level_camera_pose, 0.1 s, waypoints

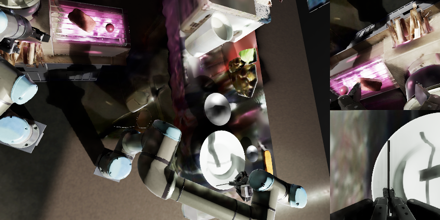R 725 788 -158, -1 100 0, -7 0 100, 4. L -162 857 454, 16 87 46, -94 0 33, 88. Camera 1276, 41 89 19, 91 -42 0
R681697210499600500493500600004 L459714364516587546406500533088

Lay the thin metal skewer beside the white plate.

R681696195499600500491499600000
